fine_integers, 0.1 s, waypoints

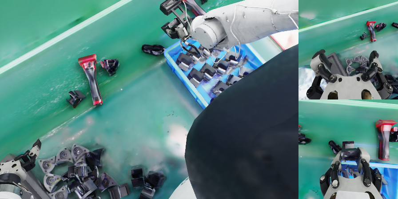R 575 -311 125, 67 8 -74, 11 -99 0, 43. L 459 336 251, 78 -25 -58, -29 -96 2, 120. Camera 172 79 992, 24 -17 -95, -57 -82 0
57522,-31107,12475,-28832,-1617,-11188,4316,45854,33584,25051,26330,-3778,13600,12020

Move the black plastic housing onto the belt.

63177,-33747,6494,-29671,2235,-11434,0,45854,33584,25051,26330,-3778,13600,12020
